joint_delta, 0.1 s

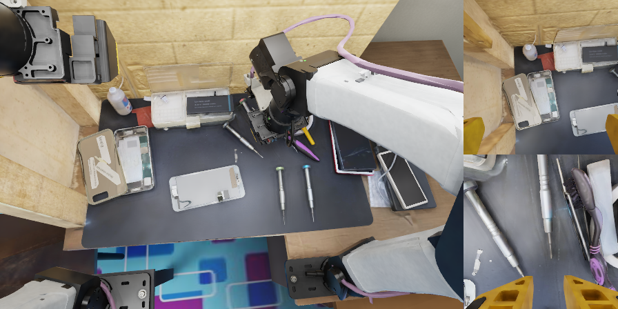R joints 20 94 59 -44 2 1, 300 -127 60, 19 3 -98, 32 -95 3, 23. L joints -17 78 98 -82 -8 -13, 279 171 319, 49 0 -87, -2 -100 -1, 94. Camera 52 -4 570, 36 -7 -93, -8 -100 4

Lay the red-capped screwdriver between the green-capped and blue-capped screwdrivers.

R489541548515466451501 L500500500500500500501
